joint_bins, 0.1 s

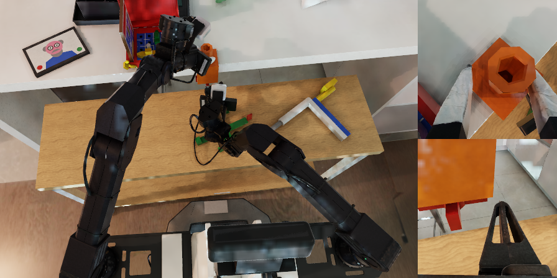R joints 44 166 -95 -58 -54 10, 522 -16 -104, 98 -17 -11, -17 -98 2, 0. L joints -24 148 -123 17 -14 10, 549 33 27, 60 -52 -61, -67 -74 -3, 50. Camera 6 55 705, 38 -3 -93, -6 -100 0

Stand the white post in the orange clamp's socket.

128 120 148 120 130 129 104 129 117 144 127 126 130 127
